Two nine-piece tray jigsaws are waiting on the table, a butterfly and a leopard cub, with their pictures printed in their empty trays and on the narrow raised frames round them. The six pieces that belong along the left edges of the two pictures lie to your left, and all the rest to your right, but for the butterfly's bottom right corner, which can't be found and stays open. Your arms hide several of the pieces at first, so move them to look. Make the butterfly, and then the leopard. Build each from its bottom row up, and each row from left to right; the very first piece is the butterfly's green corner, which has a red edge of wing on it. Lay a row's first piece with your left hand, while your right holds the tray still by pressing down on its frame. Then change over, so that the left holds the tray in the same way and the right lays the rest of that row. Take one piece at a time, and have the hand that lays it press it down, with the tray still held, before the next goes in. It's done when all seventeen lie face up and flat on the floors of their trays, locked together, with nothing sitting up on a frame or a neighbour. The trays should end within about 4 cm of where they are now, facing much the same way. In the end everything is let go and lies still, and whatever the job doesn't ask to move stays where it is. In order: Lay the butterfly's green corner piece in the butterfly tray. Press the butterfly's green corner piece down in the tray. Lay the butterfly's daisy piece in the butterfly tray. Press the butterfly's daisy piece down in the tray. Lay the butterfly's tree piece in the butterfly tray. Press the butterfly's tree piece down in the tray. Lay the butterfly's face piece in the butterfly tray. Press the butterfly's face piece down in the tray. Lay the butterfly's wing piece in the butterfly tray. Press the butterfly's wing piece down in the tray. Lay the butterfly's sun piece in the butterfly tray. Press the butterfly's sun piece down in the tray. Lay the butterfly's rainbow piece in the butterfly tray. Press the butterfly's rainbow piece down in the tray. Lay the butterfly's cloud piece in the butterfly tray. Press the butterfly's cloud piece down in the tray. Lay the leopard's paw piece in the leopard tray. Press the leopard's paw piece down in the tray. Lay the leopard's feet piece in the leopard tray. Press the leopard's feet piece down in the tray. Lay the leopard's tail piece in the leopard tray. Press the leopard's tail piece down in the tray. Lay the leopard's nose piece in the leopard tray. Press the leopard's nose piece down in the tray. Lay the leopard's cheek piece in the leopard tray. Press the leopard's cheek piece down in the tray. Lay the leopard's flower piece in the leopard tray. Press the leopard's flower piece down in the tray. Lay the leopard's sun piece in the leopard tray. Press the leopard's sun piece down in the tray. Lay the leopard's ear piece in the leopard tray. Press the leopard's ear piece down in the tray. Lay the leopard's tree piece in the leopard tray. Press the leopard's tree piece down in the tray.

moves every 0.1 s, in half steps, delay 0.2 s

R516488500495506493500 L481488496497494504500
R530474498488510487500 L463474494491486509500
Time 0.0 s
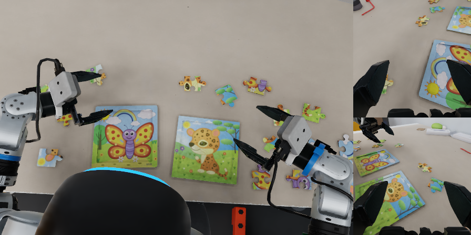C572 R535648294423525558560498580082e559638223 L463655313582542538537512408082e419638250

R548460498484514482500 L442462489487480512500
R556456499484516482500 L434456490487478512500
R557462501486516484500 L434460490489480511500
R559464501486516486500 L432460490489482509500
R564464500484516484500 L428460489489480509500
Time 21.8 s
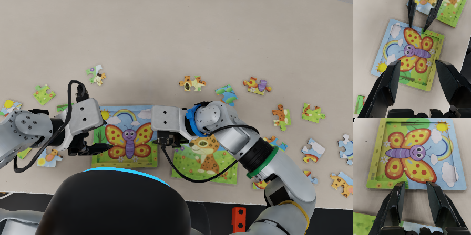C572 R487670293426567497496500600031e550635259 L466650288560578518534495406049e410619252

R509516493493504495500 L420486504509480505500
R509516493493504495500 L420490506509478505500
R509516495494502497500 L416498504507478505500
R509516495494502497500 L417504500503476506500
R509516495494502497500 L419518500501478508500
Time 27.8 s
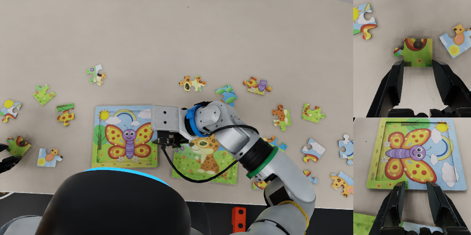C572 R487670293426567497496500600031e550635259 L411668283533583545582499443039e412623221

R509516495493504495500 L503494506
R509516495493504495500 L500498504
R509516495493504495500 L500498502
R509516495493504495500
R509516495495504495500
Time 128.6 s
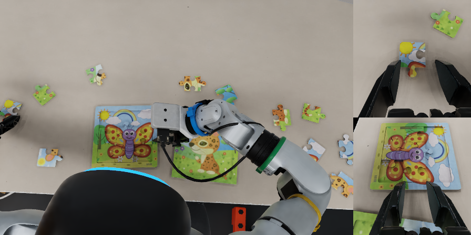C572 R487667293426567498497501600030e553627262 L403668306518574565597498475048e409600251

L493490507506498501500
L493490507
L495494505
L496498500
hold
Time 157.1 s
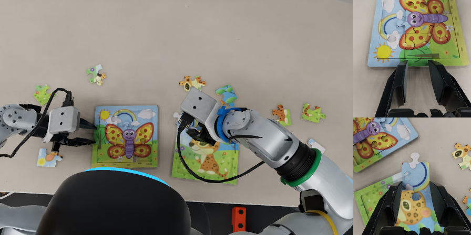C572 R508662298450582528550501587039e560623257 L455669293575567501502500400029e411611258

R436504504500476498500 L493514489493498505500
R436504504498476498500 L493516489493498507500
R426500505500474500500 L491516489493498507500
R414500509500470500500 L491516489493498507500
R434502506500476500500 L491516489495498505500
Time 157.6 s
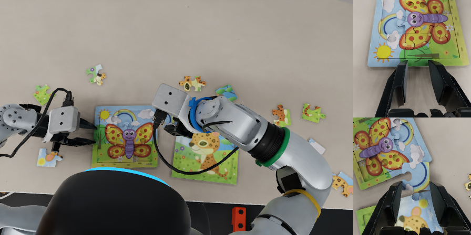C572 R493662300446582519535501594039e551623266 L455669293574567501502500400029e411611258

R446510505502478500500 L491516489495498505500
R454514502502478500500 L493514489495498505500
R452514502502476500500 L493514489493500505500
R460510501502478500500 L493514489493500505500
R464508500502480500500 L493516489493500505500
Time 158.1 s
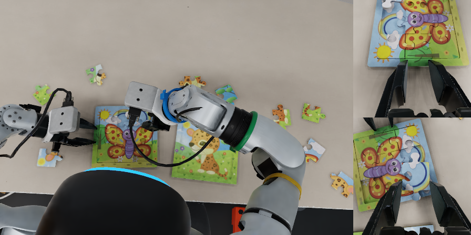C572 R481665302444582510520502598039e541622273 L455669293575567501502500400029e411611258

R470506500502484502500 L493514489493500505500
R473504497504484501500 L493514489493498505500
R475504497504484501500 L493514489493498505500
R475504495502484500500 L493514489495498505500
R473504497502484500500 L493516489493498505500
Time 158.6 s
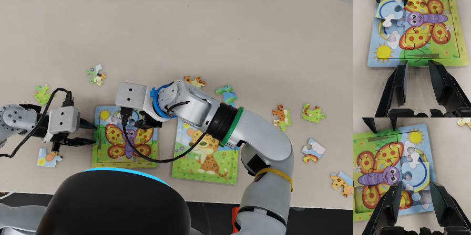C572 R477668303443582505511502599039e537622275 L455669293574567501502500400029e411611258

R477502497502486500500 L493514489493498505500
R481500496502488502500 L493514489493498505500
R485496494502492502500 L493514489493500505500
R487494494502492502500 L493516489493498505500
R487494492502492502500 L493514489493498505500
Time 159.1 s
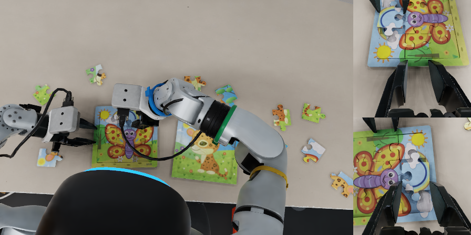C572 R475669303443582501505502600039e534622276 L455669293575567501502500400029e411611258

R487494492502492502500 L493514489493498505500
R487494494502494502500 L495514489493500505500
R489494493 L493516489493498505500
R494494497 L493516489493498505500
R496496499 L493514489495498505500
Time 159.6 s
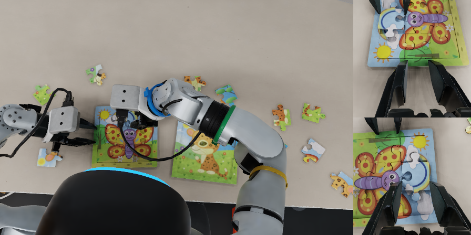C572 R474669303443582501503502600039e534622276 L455669293574567501502500400029e411611258

L493514489493500505500
L493514489493500505500
L493514489493498505500
L493516489495498505500
L493514489495498505500
R500504500 L493514489493498505500
R500508502 L493514489493500505500
R500508502 L493516489493498505500
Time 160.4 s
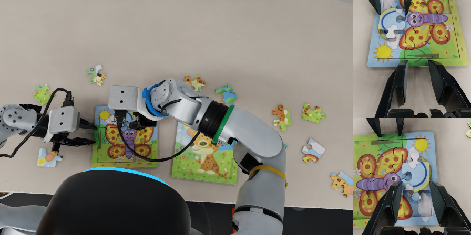C572 R473669302442582500502501600039e534622276 L455669293575567501502500400029e411611258

R502508502 L493514489493498505500
R502506498 L493514489493498505500
R502504498 L493514489493500505500
R502504498 L493514489493498505500
R502504498 L493514489493498505500
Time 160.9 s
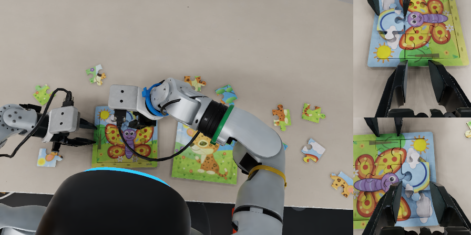C572 R473669303442582501502500600039e533622276 L455669293574567501502500400029e411611258

R502504498 L493514489495498505500
L493514489493498505500
L493514489493498505500
L493516489493498505500
L493516489493498505500
L493516489493500505500
L493514489493500505500
R500500500500500500514 L493514489493498505500
R500500500500500500510 L493514489493498505500
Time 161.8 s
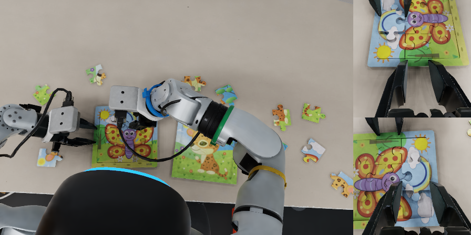C572 R473669302442582500502501600039e533623276 L455669293574567501502500400029e411611258

R500500500500500500505 L493514489495498505500
L493516489493498505500
L493516489493498505500
L493516489493498505500
R500492500 L493514489493500505500
R500482500 L493514489493500505500
R490484501500500500460 L493514489493498505500
R478490501500500500460 L493514489495498505500
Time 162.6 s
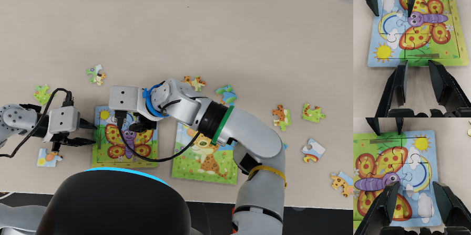C572 R473669302443582500502501600049e533623276 L455669293574567501501500400029e411611258

R478500503500500500473 L493514489495498505500
R486504504500502500493 L493516489493498505500
R495508507 L493516489493498507500
R497510504 L493516489493498505500
R500514502 L493514489493498505500
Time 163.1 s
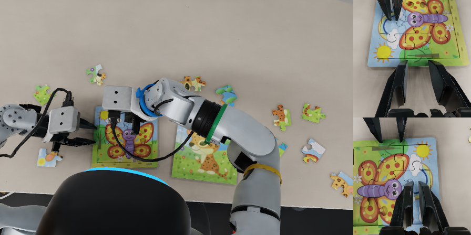C572 R470669302443582500501502600007e531622276 L455669293575567501502500400029e411611258

R504516500500502498500 L491516489493498505500
R506514499 L493514489493500505500
R512518497497502494500 L493514489493500505500
R512520497495502495500 L493514489493498505500
R514522496495504493500 L493514489495498505500
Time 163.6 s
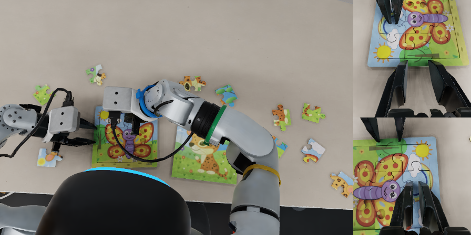C572 R470670302442582500502501600007e531623276 L455669293574567501502500400029e411611258

R511520495495502495500 L493514489495498505500
R507518493497502494500 L493514489493498505500
R501516494497502494500 L493516489493498505500
R495514495 L493516489493498505500
R497514494498502496500 L493514489493500505500
R497514492 L493514489493500505500
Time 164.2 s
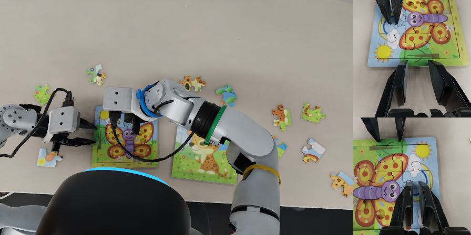C572 R470670302442582500501501600007e531623276 L455669293574567501502500400029e411611258

R493512491 L493514489493498505500
R495512493 L493514489493498505500
R497512492 L493514489493498505500
R499514492 L493514489493498505500
R501514492 L493514489495498505500
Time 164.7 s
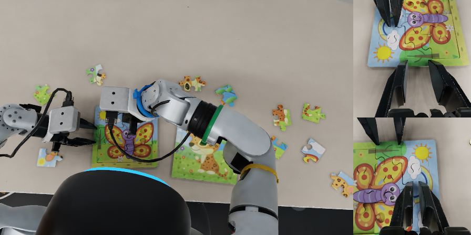C572 R469670302443582500502501600007e529623276 L455669293574567501502500400029e411611258

R501512492 L493514489493498505500
R501512492 L493514489493498505500
R501514492 L493516489493498505500
R501514492 L493514489493498505500
R501512492 L493514489493500505500
R501512492 L493514489493500505500
R501512492 L493514489493498505500
R501512492 L493514489495498505500
R501514492 L493514489495498505500
R502502498498500498500 L493514489493500505500
R500490504500500500500 L493516489493500505500
R502478504500502500500 L493516489493498505500
R502468502500506500500 L493514489493498505500
R526454497500512502500 L493514489493498505500
R549448490498516502500 L493514489493500505500
R569462487500516502540 L493514489493498505500
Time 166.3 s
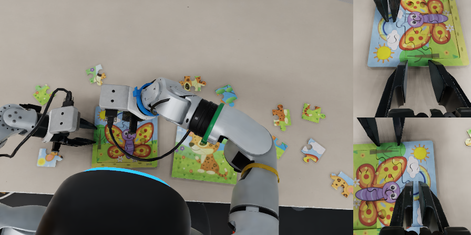C572 R470667303444583502504500600007e531622276 L455669293574567501502500400029e411611258

R568478480498512502540 L493514489493498505500
R572490479500510502529 L493514489495498505500
R551490486500506502510 L493514489495498505500
R549492486500506504500 L493514489493498505500
R557492487500508504500 L493516489493498505500
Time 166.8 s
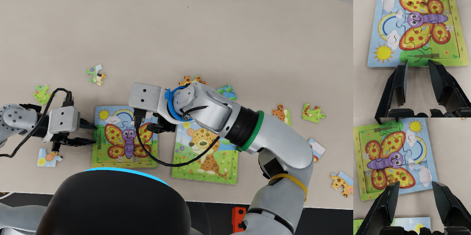C572 R486663300445583508516501599048e545620271 L455669293574567501502500400029e411611258

R575494487500510504500 L491516489493498505500
R547490488500506504500 L493514489493498505500
R547490488502506504500 L493514489493500505500
R557492487500506504500 L493514489493500505500
R577494487500510502500 L493514489493498505500
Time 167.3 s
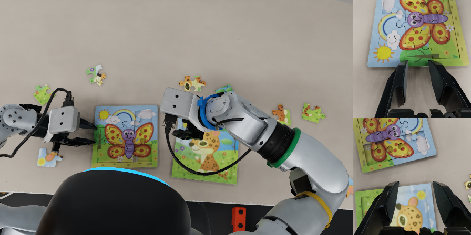C572 R500662298445583512522501597049e556619263 L455669293574567501502500400029e411611258

R549492492502506504500 L493514489493498505500
R550492494504506503500 L493514489493498505500
R560492493502508504500 L493514489493498505500
R579494490502512502500 L493514489493498505500
R554492495504508501500 L493516489493498505500
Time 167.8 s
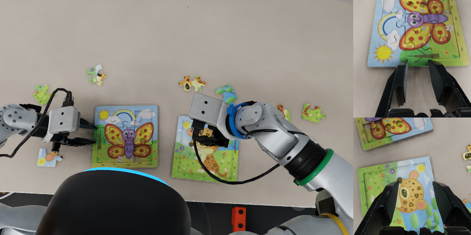C572 R514662294445582515529502596049e564616253 L455669293574567501502500400029e411611258

R556492497504508501500 L493514489493498505500
R564494496502508502500 L493514489493498505500
R584496492502512500500 L493514489493498505500
R560494497504508501500 L493516489493498505500
R560492497504510501500 L493516489493498505500
